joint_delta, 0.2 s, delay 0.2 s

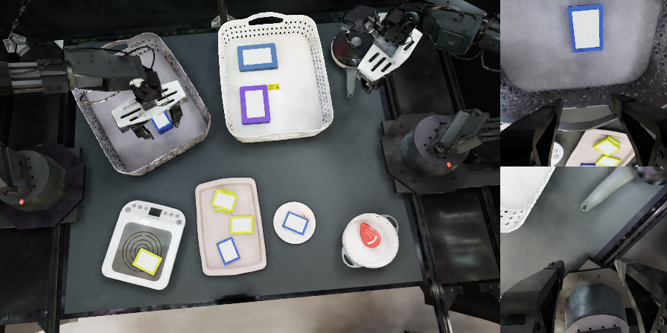R joints -44 -29 44 -1 74 8, 140 -331 142, -1 0 -100, 63 -78 0, 52. L joints 17 1 26 2 67 -98, 88 157 94, -2 4 -100, 42 -91 -5, 52. Camera -232 -28 833, 28 -1 -96, -8 -100 -1

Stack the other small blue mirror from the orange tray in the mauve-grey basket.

R500500500500500500501 L295562415498512326501
